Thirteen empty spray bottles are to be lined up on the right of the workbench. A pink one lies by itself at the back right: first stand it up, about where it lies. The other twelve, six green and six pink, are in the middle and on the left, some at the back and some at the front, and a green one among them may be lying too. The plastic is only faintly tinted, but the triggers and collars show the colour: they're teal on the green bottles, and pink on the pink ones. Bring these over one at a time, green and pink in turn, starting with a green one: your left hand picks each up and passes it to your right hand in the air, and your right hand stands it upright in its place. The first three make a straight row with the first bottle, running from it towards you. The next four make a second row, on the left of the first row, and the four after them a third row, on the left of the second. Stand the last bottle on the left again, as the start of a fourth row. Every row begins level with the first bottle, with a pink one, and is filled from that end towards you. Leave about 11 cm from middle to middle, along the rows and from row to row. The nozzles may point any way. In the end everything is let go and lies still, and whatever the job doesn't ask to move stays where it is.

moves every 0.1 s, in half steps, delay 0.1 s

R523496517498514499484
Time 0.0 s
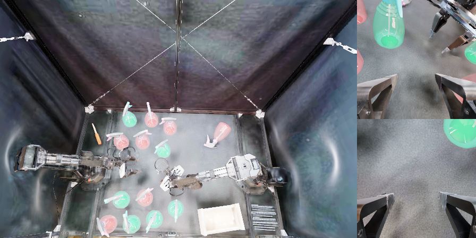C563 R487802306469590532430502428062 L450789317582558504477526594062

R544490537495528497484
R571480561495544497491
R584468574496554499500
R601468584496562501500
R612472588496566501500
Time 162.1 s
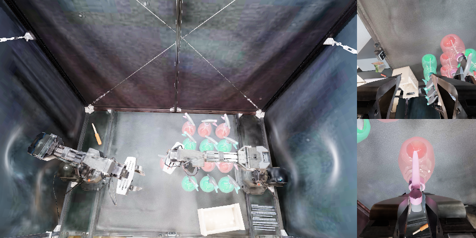C563 R489760324474595518547496588010 L460737289540591492480500402050

R521500653500530510490 L445508510
R522504649500528510490 L445510511
R523506645500528510490 L447512511
R526514632502524508491 L453514510
R526518623502520508491 L455516509
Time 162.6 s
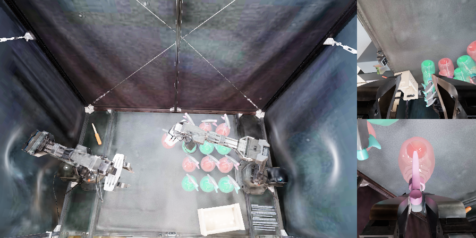C563 R494760360472592525567501574010 L446737293541591492480500402050

R529524600502514501490 L463516507
R533528583501512498490 L468514506
R522522546501506496490 L484512500
R513512517 L496510499
R504508499 L501510496
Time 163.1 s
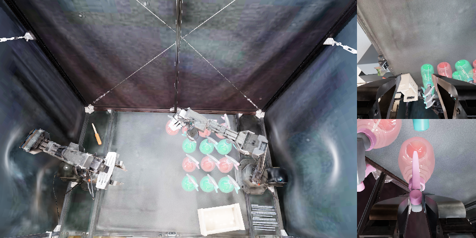C563 R499763377473592529573500568010 L440738294541591491480500402050

R503506495 L503512495
R503506495 L503510497
R503506495 L503510497
R503506495 L503510497
R503506495 L503510497
R501506496 L503510497
R501504496 L503510497
R501502496 L505508497
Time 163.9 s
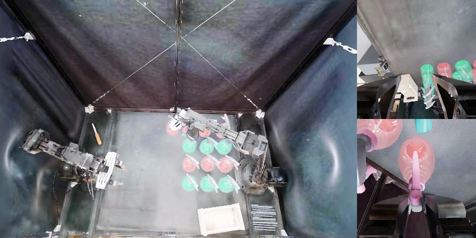C563 R499764377473592529573500568010 L440738294541591492480500402050

L503508497
L503508497
L503508497
L503508497
L503508497
L503506497
L501502498
hold
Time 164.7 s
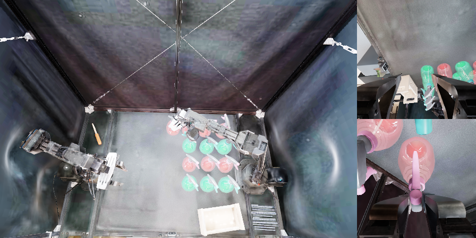C563 R499764376474592529573499569010 L440739294539592492481500402050

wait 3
R497508503
R495518503499500502491
R493524506
R494532508499502504491
R496532509
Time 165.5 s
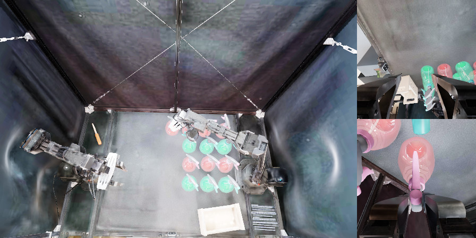C563 R498766376472591529572501569010 L440739294539592492481500402050

R500528508
R501520506498502499533
R503516505498502499533
R503514505498502499525
R504514507498502499506
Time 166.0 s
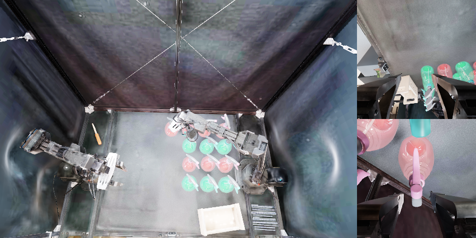C563 R497768376471591529572501570041 L440739294539592492481500402050

R504512507
R504512507
R503512505
R505504505
R507496502
R514476497
R519458493
R520434489
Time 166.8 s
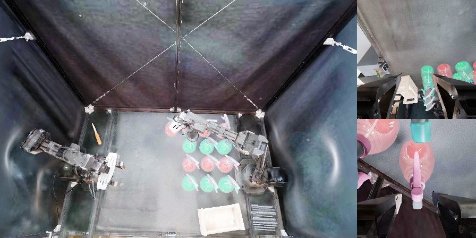C563 R499768376472592528572501569041 L440739294539592492481500402050

R519422485
R526428479
R531436474
R540452471500500502500
R549468472
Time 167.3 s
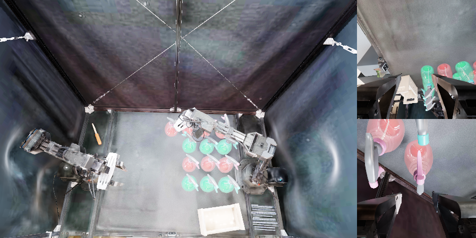C563 R506753371471591529573501569041 L440739294539592492481500402050

R549480472
R547486474
R541492475
R536494479
R521500486
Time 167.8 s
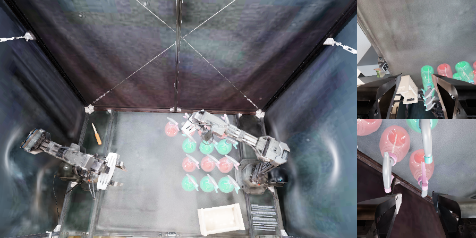C563 R516749365471591529572501569041 L440739294539592492481500402050

R509504494
R502508500
R500508500
R500506500
R500506500
R500506500
R500506500
R500506500
R498504500
R498504500
R498506500
R498506500
R498504500
R500506500
R498504500
R498504500
R498506500
R498506500
R498506500
R498504500
R498506500
R498506500
hold
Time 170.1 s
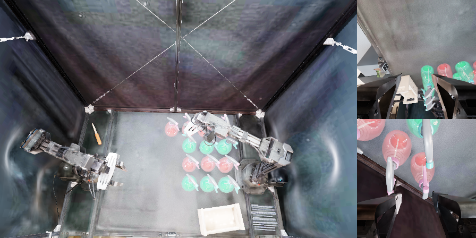C563 R517749364471591529572501569041 L440739294539592492481500402050

hold
hold
hold
hold
hold
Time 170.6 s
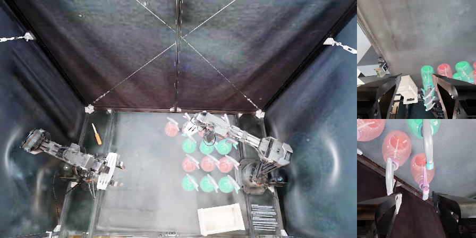C563 R517749364472592529572501569041 L440739294539592492481500402050

hold
hold
hold
hold
hold
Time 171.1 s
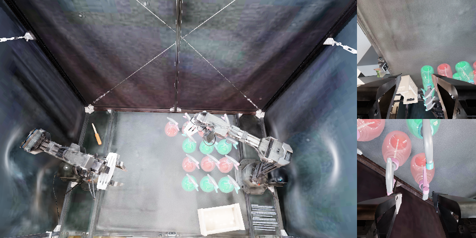C563 R517749364472592528572501569041 L440739294539592492481500402050

hold
hold
hold
hold
hold
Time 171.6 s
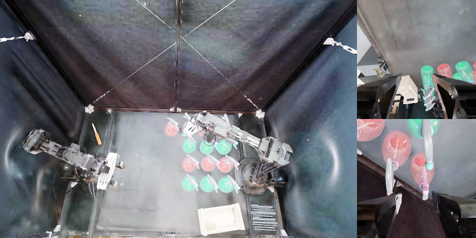C563 R517749364472592528572501569041 L440739294539592492481500402050

done
